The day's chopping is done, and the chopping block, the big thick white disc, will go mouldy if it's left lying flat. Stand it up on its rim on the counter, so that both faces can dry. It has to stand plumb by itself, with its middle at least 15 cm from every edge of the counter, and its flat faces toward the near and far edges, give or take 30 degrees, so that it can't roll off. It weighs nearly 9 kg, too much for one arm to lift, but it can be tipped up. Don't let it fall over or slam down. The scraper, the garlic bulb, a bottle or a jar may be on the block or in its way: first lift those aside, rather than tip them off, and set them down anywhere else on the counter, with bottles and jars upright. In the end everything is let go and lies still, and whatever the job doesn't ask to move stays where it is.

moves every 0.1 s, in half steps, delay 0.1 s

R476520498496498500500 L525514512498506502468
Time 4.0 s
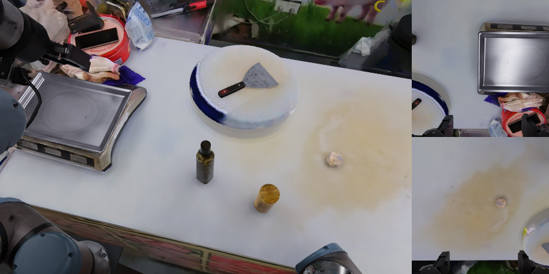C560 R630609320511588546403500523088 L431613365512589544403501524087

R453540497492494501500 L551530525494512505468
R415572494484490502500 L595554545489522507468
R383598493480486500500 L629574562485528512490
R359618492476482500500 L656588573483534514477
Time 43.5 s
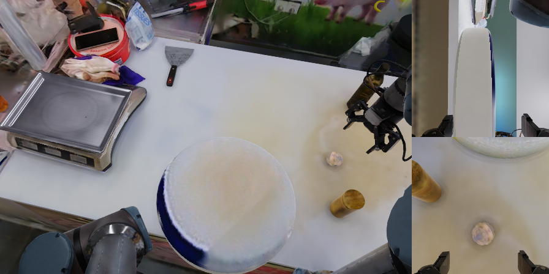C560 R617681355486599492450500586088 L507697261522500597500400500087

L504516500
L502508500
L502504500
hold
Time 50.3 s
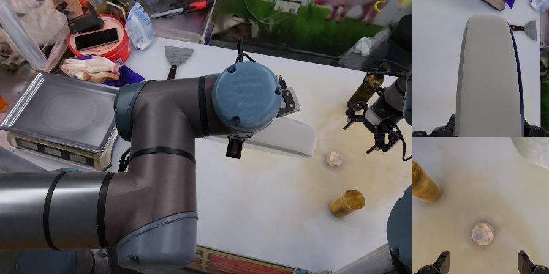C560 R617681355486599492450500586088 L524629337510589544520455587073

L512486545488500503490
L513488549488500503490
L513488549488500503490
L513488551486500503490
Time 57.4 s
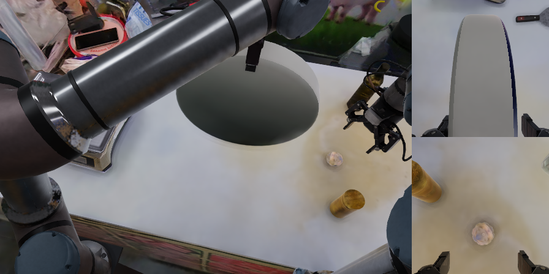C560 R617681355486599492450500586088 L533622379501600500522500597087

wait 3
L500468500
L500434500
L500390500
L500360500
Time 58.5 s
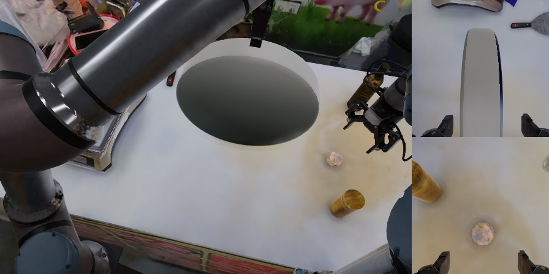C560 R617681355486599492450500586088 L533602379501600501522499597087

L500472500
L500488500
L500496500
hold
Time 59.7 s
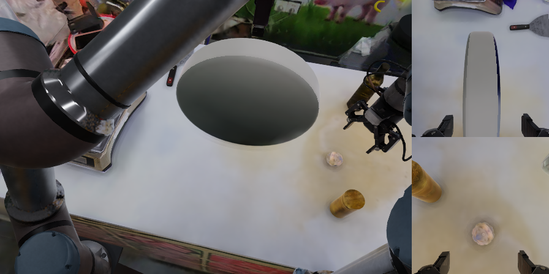C560 R617681355486599492450500586088 L533597379501600500522500597087

hold
hold
hold
hold
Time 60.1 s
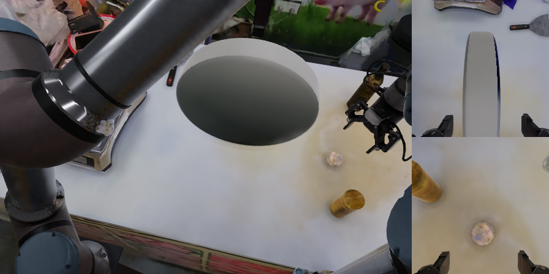C560 R617681355486599492450500586088 L533597379501600500522500597087

hold
hold
hold
hold
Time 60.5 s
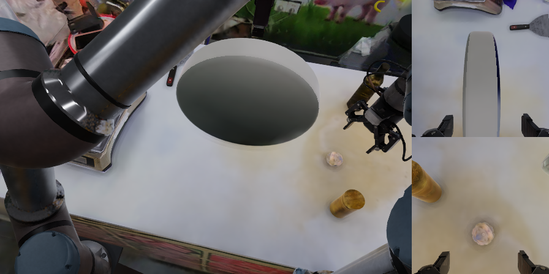C560 R617681355486599492450500586088 L533597379501600500522500597087

done
